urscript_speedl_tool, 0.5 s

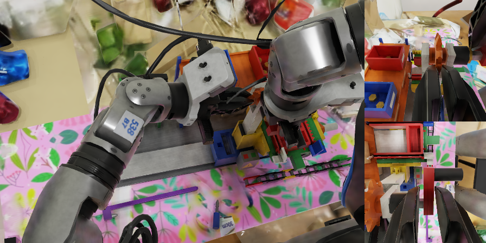R 193 510 258, 24 97 7, 24 1 -97, 15. L 142 516 300, 93 28 24, 25 0 -97, 5. Camera 715, 9 89 45, 100 -10 0

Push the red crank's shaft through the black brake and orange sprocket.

speedl(in_tool([-0.001, 0.004, -0.039, 0.07, -0.06, -0.03]), a=5) # right
rq_move(208) # right
speedl(in_tool([0.000, 0.000, 0.000, 0.00, 0.00, 0.00]), a=5) # left
rq_move(255) # left
